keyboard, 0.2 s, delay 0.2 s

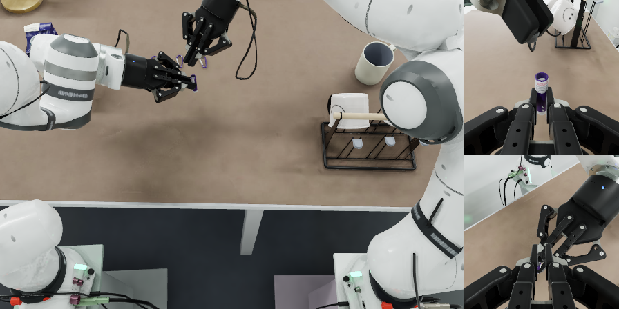R -85 785 580, -50 64 -58, -76 1 65, 11. L -92 866 570, 91 40 4, 5 0 -100, 12. Camera 998, 1 91 40, 100 -1 0

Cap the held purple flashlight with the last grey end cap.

R> f5 s1 x11 L> x12
